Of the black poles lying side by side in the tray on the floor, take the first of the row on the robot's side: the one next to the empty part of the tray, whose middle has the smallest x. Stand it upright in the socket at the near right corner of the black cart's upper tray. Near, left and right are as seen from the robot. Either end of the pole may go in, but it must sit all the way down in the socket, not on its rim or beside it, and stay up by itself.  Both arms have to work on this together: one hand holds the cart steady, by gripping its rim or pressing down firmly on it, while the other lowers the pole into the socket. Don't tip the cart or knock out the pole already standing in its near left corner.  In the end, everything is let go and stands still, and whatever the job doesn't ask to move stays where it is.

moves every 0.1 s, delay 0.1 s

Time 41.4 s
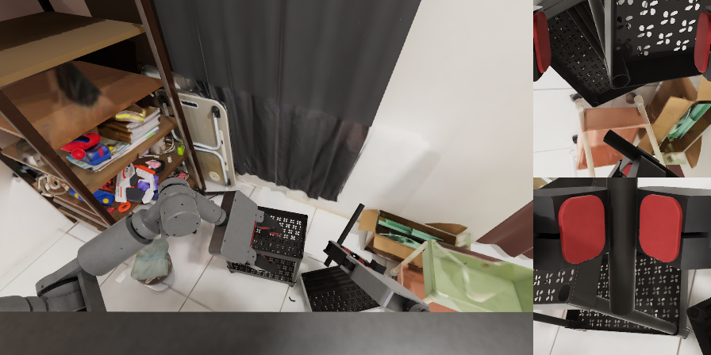C547 R555691344464550579580560498003e617621192 L503693342549586514521473594106e399621286 E500547

R484486516518487490500e495507508
R483486512518488491500e494507508
R481486507519487491500e495507509
R480486501518487492500e495507509
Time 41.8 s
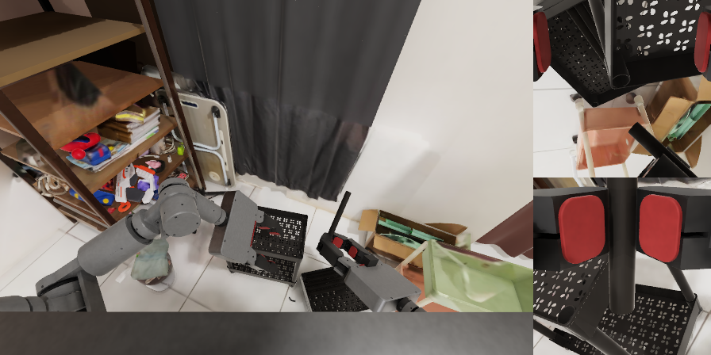C547 R547685350453531583585542532003e615624196 L503693342549586514521473594106e399621286 E500547

R479485496518488493500e495506508
R480486492517489493500e495506508
R482488489515490494500e496505508
R482488486515490495500e496505508
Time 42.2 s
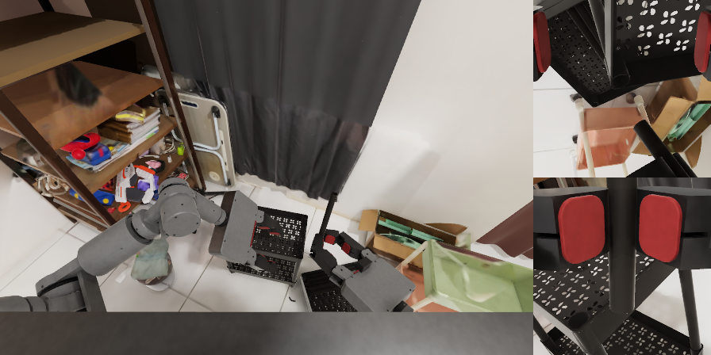C547 R540680347444518581582524552003e613626199 L503693342549586514521473594106e399621286 E500547

R484487485514491496500e496505508
R486487485512492498500e496504507
R488489484511494498500e496503506
R490489486509495498500e497502504
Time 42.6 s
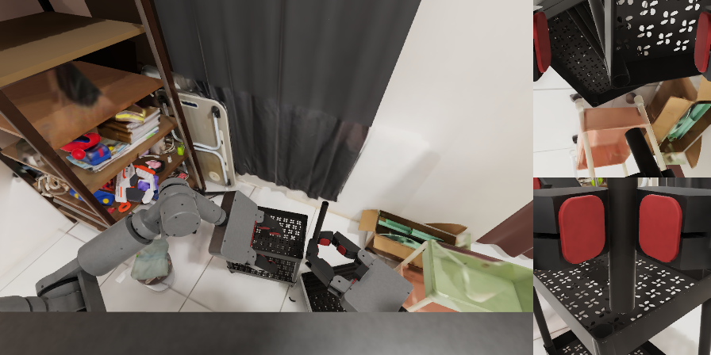C547 R533675341434506575575508565003e612629202 L503693342549586514521473594106e399621286 E500547

R492491488507496499500e498502504
R495493491505497500500e498502504
R498496495503498500500e499501503
R499498498e500500502
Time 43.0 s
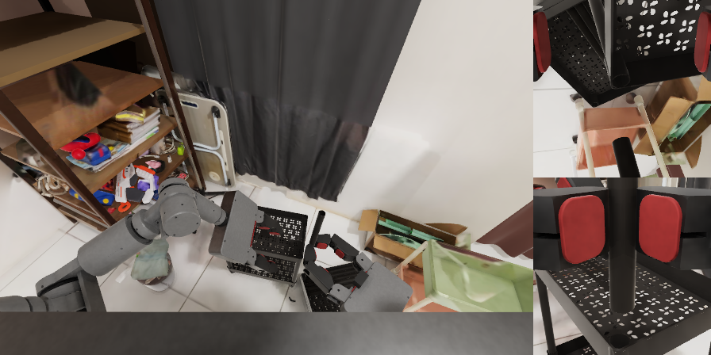C547 R530672336430500572572501570003e611629203 L503693342549586514521473594106e399621286 E500547

hold
hold
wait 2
R499502500500501500505 L498504501499499501500
R497505500 L495510502
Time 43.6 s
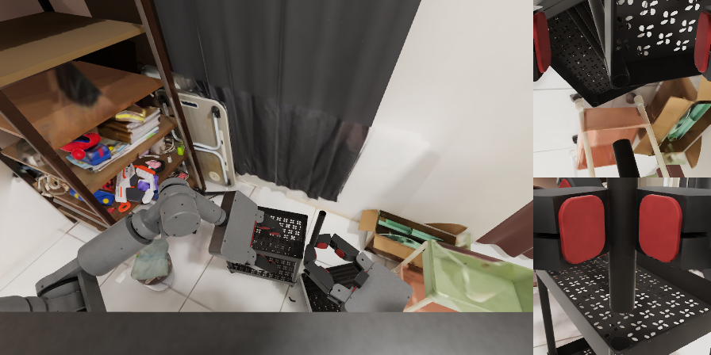C547 R530672336430499572572501570003e611630204 L502694342548586514521473594106e399621286 E500547

R497506500 L494511502
R498503500 L496507502
R498503500e486503501 L498507501
R498505500e483503502 L500509500
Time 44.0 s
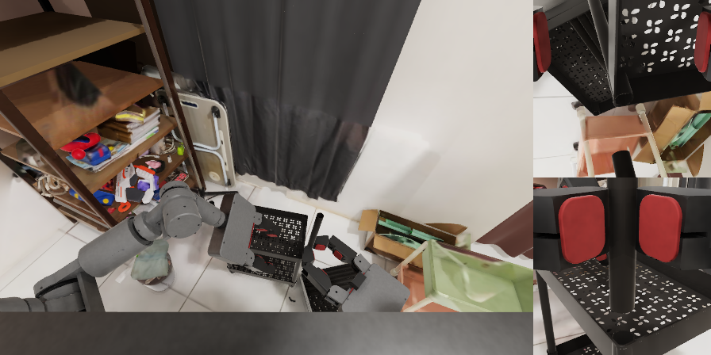C547 R529674336431499572572500569003e609630204 L501698342548587514521474594106e398622285 E500547

R498502501 L500505499
Le503502496
Le503502497
hold
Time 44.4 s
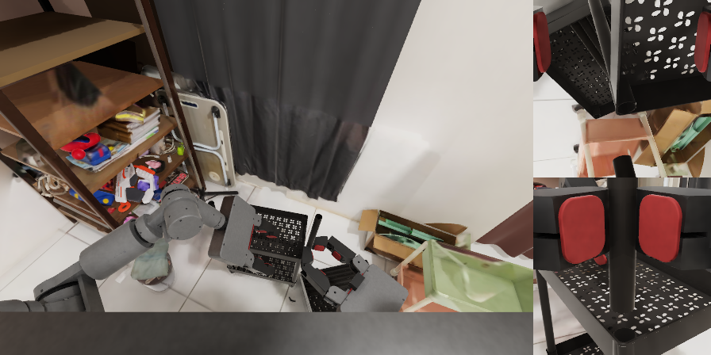C547 R529676336431499572572500569003e605631205 L500700342548587513520474594106e398623284 E500547

hold
hold
R500501501500494500500 L501502501
R501501502500488501500 L503505501501500500500
R502502503501488500500 L503506501
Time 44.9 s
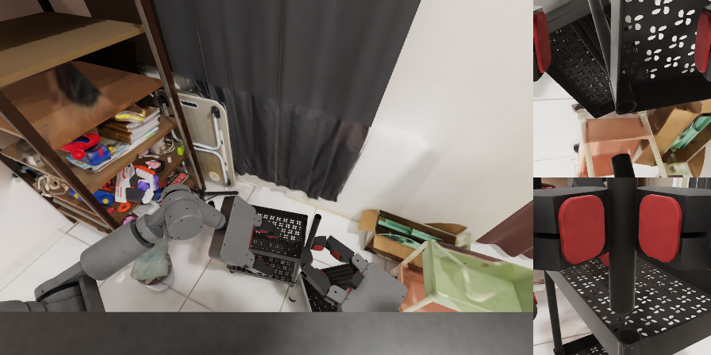C547 R528676336425499566566502575003e609632211 L501701343548587514520474594106e399623283 E500547

R503505503501489499500 L502505501
R502506502500492500500 L502504501
R500504502501496500500 L501504501
hold
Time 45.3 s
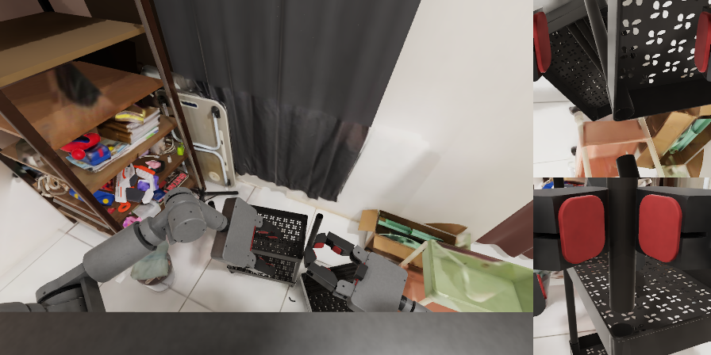C547 R529678338418499557557501582003e616634222 L501703343548587514520473594106e399624283 E500547

L500500500500500500495
L500499500500500500495
L500499500500500500489
L501499500500500500489
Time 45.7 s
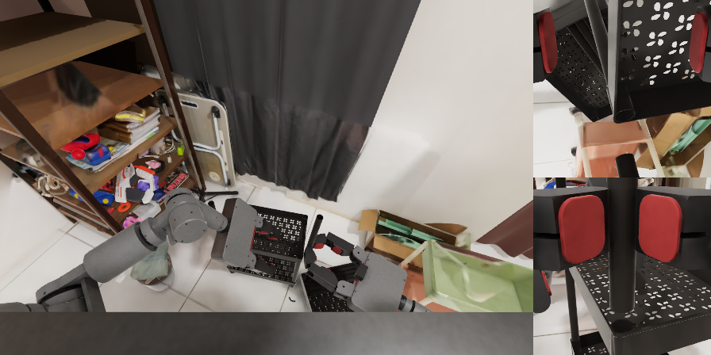C547 R529679337418498557557501582003e617634224 L502703343548587514520473594097e400624283 E500547

L500499500500500500489
L500500500500500500489
L500500500500500500489
L500499500500500500489
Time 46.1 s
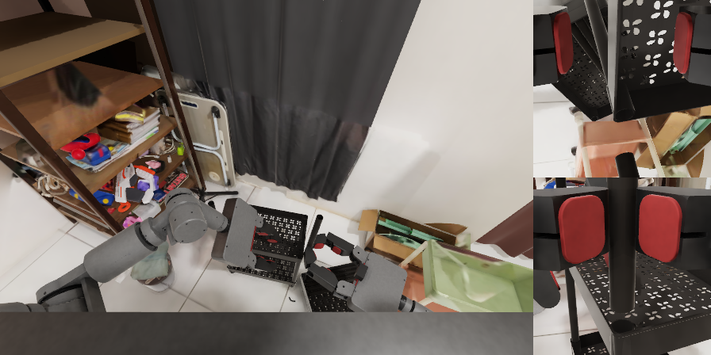C547 R529679337418498557557500582003e617634224 L502703343548587514520473594058e400624283 E500547

L500499500500500500489
L500499500500500500489
L500500500500500500489
L500500500500500500489
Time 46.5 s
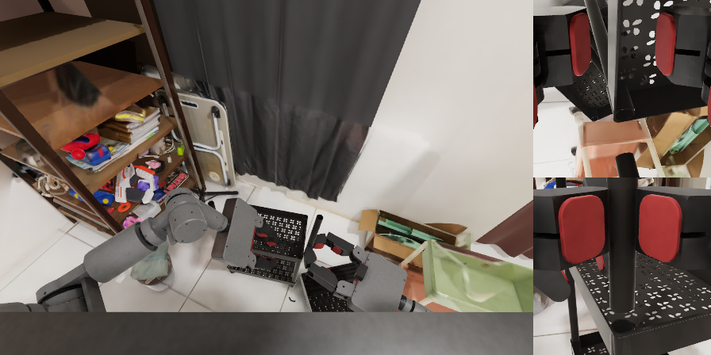C547 R529679337418498557557500582003e617634224 L502703343548587514520473594035e400624283 E500547

L500499501500500500492
L500499500500500500489
L500499500500500500496
L500500500500500500489
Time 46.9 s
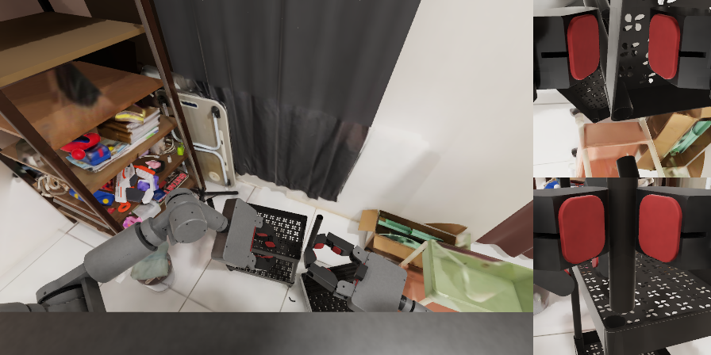C547 R529679337418498557557500582003e617634224 L501704343547587514520474594004e400624283 E500547

L500500500500500500496
hold
hold
L502501501500500500505
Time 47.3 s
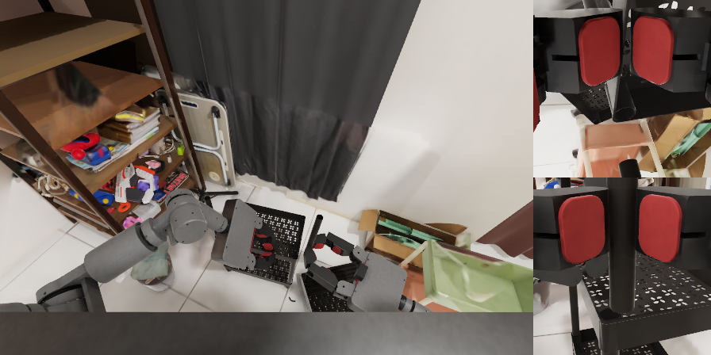C547 R529679337418498557557500582003e617634224 L501705343547587514520474595002e400624283 E500547

L504502501
L504502501
L503502501
L502501501
